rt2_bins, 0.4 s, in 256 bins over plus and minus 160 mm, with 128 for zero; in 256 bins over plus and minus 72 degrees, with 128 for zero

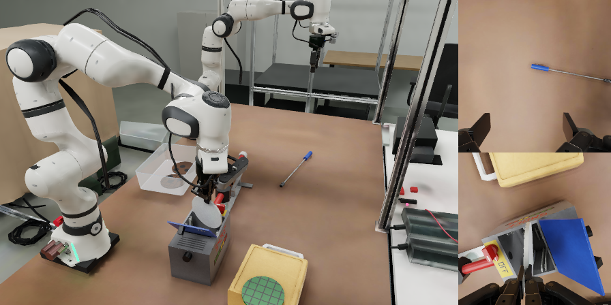R 406 -414 276, -12 14 -98, -28 -96 -10, 7. L 584 517 483, 1 1 -100, -2 -100 -1, 90. Camera 767 -1175 890, -31 83 -47, 94 35 0

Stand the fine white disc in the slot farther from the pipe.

0 113 135 127 121 121 147 255 128 128 128 128 128 128 0
